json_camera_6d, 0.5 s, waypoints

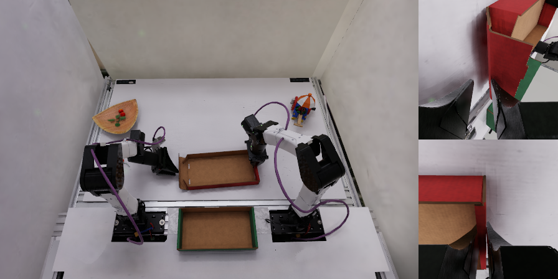R 199 108 1017, 0 42 91, 100 -8 3, 8. L -150 135 994, 81 23 54, 58 -45 -68, 27. Camera 937, -1 -51 -86
{"right": {"position": [0.199, 0.108, 1.017], "rotation": [-0.083, -0.902, 0.423, 0.997, -0.077, 0.032], "gripper": 0.008}, "left": {"position": [-0.150, 0.135, 0.994], "rotation": [-0.088, -0.861, 0.500, 0.580, -0.452, -0.677], "gripper": 0.027}}

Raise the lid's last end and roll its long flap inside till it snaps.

{"right": {"position": [0.199, 0.108, 1.017], "rotation": [-0.083, -0.902, 0.423, 0.997, -0.077, 0.032], "gripper": 0.000}, "left": {"position": [-0.125, 0.115, 0.980], "rotation": [-0.101, -0.871, 0.482, 0.568, -0.448, -0.691], "gripper": 0.051}}
